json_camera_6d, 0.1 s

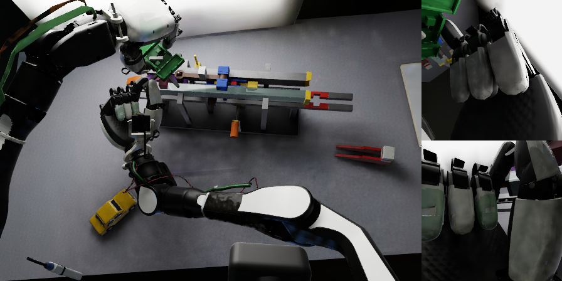R -128 -121 747, 60 -74 29, 78 46 -43, 6, tips 48 88 65, 49 57 70, 23 76 8, 36 74 -7, 49 74 -22. L -106 -167 704, 38 48 79, 68 -72 12, 40, tips 26 -111 65, 26 -45 68, 13 -81 2, 28 -79 -10, 44 -78 -23. Camera 852, -11 -29 -95
{"right": {"position": [-0.128, -0.121, 0.747], "rotation": [-0.191, -0.484, -0.854, 0.775, 0.459, -0.433], "gripper": 0.006, "thumb": [0.048, 0.088, 0.065], "index": [0.049, 0.057, 0.070], "middle": [0.023, 0.076, 0.008], "ring": [0.036, 0.074, -0.007], "little": [0.049, 0.074, -0.022]}, "left": {"position": [-0.106, -0.167, 0.704], "rotation": [-0.630, -0.491, 0.602, 0.679, -0.725, 0.119], "gripper": 0.040, "thumb": [0.026, -0.111, 0.065], "index": [0.026, -0.045, 0.068], "middle": [0.013, -0.081, 0.002], "ring": [0.028, -0.079, -0.010], "little": [0.044, -0.078, -0.023]}}

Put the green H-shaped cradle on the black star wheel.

{"right": {"position": [-0.128, -0.121, 0.747], "rotation": [-0.191, -0.484, -0.854, 0.775, 0.459, -0.433], "gripper": 0.000, "thumb": [0.048, 0.088, 0.066], "index": [0.049, 0.057, 0.070], "middle": [0.023, 0.076, 0.008], "ring": [0.036, 0.074, -0.007], "little": [0.049, 0.074, -0.022]}, "left": {"position": [-0.108, -0.163, 0.705], "rotation": [-0.709, -0.406, 0.576, 0.586, -0.794, 0.161], "gripper": 0.000, "thumb": [0.026, -0.111, 0.065], "index": [0.026, -0.045, 0.068], "middle": [0.013, -0.081, 0.003], "ring": [0.028, -0.079, -0.010], "little": [0.044, -0.078, -0.023]}}
